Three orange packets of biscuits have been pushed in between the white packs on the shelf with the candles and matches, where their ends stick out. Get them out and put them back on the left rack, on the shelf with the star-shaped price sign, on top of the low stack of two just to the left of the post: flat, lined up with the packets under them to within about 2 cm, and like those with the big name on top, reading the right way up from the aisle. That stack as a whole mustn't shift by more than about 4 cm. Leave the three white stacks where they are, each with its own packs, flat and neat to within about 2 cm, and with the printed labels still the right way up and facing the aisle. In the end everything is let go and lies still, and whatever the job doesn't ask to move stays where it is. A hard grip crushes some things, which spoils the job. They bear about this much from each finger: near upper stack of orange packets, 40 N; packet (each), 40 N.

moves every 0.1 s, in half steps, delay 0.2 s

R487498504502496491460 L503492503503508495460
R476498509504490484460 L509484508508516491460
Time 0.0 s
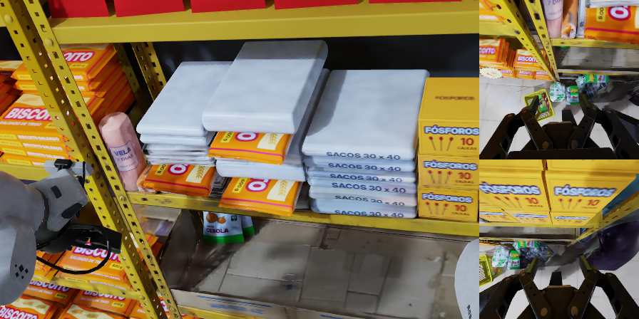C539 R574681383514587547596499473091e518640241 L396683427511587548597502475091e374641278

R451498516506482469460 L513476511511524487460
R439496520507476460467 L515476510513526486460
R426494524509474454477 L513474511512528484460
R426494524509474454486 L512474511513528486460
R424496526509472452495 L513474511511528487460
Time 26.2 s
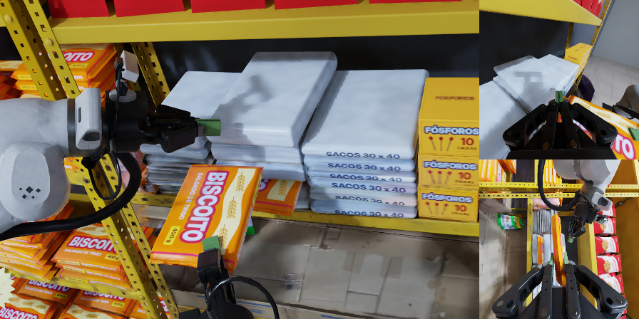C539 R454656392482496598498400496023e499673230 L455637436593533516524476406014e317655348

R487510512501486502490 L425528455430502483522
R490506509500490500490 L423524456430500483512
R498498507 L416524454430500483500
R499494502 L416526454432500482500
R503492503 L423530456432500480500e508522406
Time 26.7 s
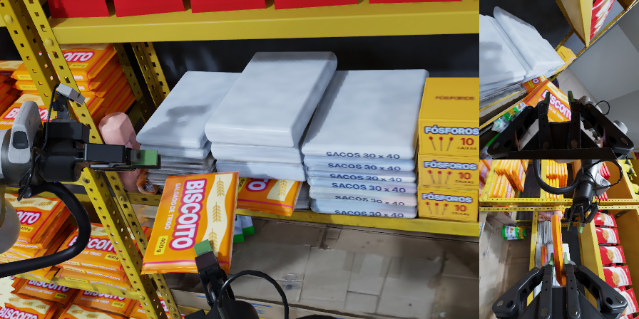C539 R450660394470497595499400496023e490670236 L430643424598519496514417446045e311670329

R503492503 L429534456430500481500e520506403
R501492504 L470554463444500485500
R501496502 L506570469457500489500
L530560483471502492500e511490480
L523538493482502495500e510480491
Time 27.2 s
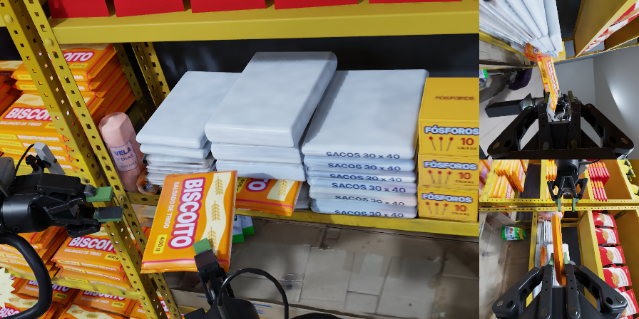C539 R450659394470496595499400496023e490670236 L421657415600502490501400495045e313673311

L506514498494500500500
L499504498
L497496497
L501496498
hold
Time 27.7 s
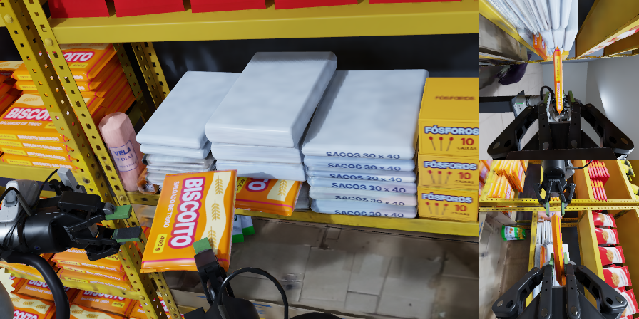C539 R450659394470496595499400496023e490670236 L423660414600500490500400500045e314672310

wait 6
L517500495
L535500492502502499500
L549502490504502499500
L552500493505504496500
L542500494503502497460e500478521
L534500494502502499460e504474513
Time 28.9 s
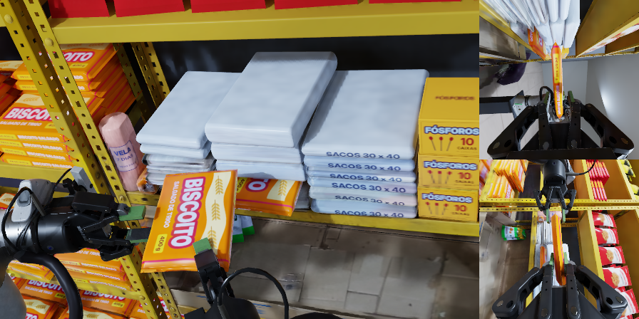C539 R450659394470496595499400496023e490670236 L433660412599499487499400498044e313671313

L516504497502500501460
L504502499502500501469
L499502502500498500478
L499502502500498500477
L499502502500498500477
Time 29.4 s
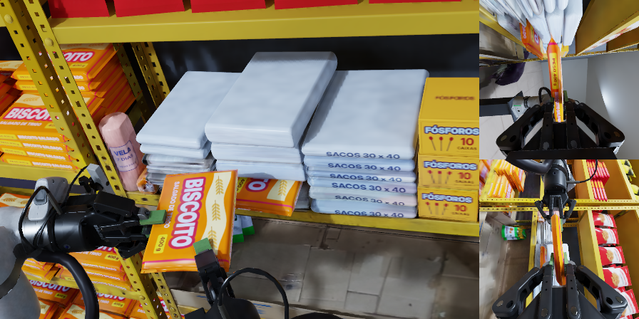C539 R451659394470496595499400496023e490670236 L436660411599499487499400497023e313669315

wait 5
R498498501502500501523
R498498501502500501523
R500498500502500499523 L475502507500498500490
R502506501499500498515 L453502509498496501490
R502508501498500499506 L407500516496490501490
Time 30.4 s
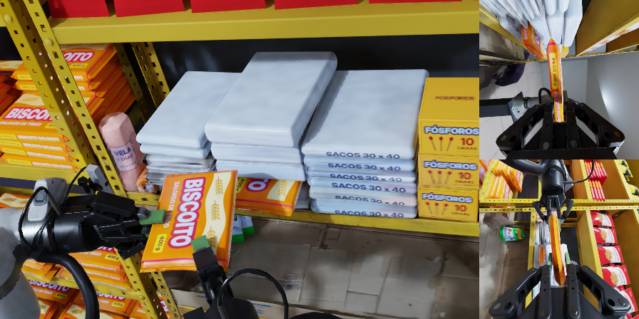C539 R450658394470494595500400494043e489671236 L433661413599500489499400497023e315669311

R500508500 L381500520496488501490e531496428
R498506501 L364516520496480499490e541500417
L368534519498476499490
R510516514498510501500 L378558517500468500490
R520528527498520501500e488522501 L380566510500464500490
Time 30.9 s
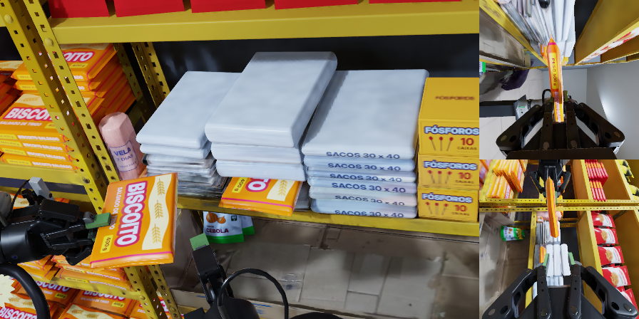C539 R451659395471496596499400495046e488672236 L402667420600500510500400500023e324670294

R524536539498528501500 L384570509499462498490
R525540543500530500500 L386570510501462498490
R528542548499532502500 L387572518500460500490
R528542546501532502500 L387572526500456500490
R525538551498532501500 L390568536500452500490
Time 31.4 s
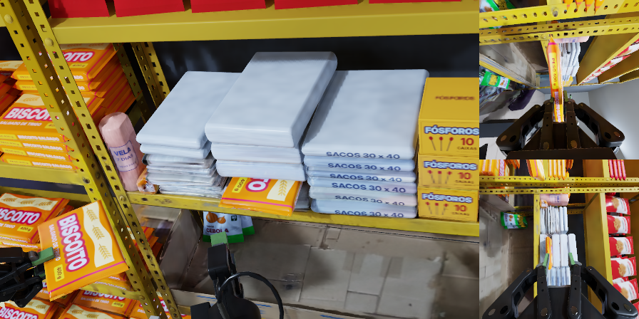C539 R459670405497498600499400498046e483678239 L369686425588501547500400501023e336673278

R526536553498532501500 L393568541500450500490e522500483
R523524564498526501500 L400564550499448502490e510504491
R518514570500522500500 L405560554499446502490
R513504559501516502500 L419556565498446501490
R508504541501510502500 L430554576500448500490
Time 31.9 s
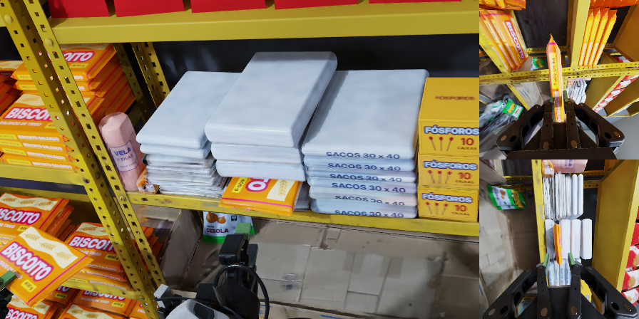C539 R465677420521500598499400500046e474683247 L340705436555504584502400504023e338678276

R500504515 L472538591500464500490
L505526596500474500490
L519512574500486500490
L507508546500490500490
L502496514
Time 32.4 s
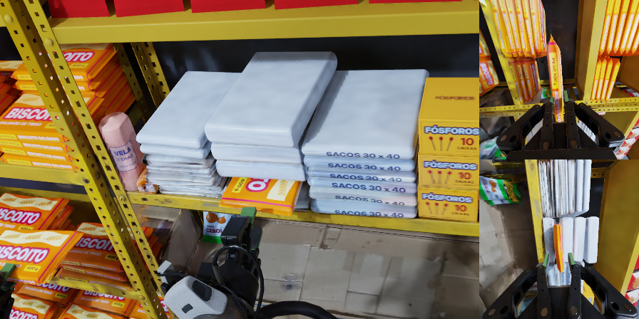C539 R466677424524499597500400500046e469684253 L335715455530507595502400506023e327690283

L498490501
L504490499
L504490501
L504490501
L505490503
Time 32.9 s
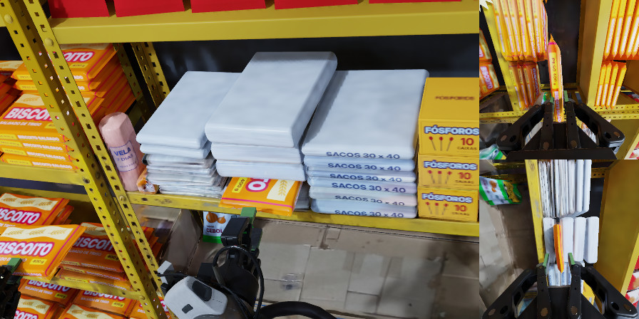C539 R466677424524500597500400500046e469684253 L335716457528507596502400506023e323695288

L502494501
hold
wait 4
L513504517
L526510532498502501490
L549522561496502501490
